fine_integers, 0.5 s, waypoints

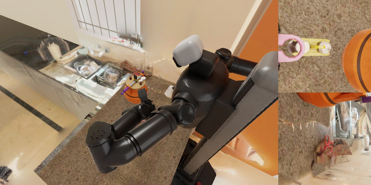R 238 -270 129, 90 9 -42, 10 -99 0, 86. L 245 148 161, 42 -27 -87, -54 -84 0, 43. Camera -93 565 987, 43 -50 -75, -76 -65 0
23750,-27003,12861,-25937,-1276,-16635,8601,24474,14794,16057,27851,-8217,7444,4268

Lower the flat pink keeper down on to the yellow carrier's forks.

19691,-27128,10451,-25799,-1718,-16395,8606,24517,14718,16154,27847,-8211,7482,0
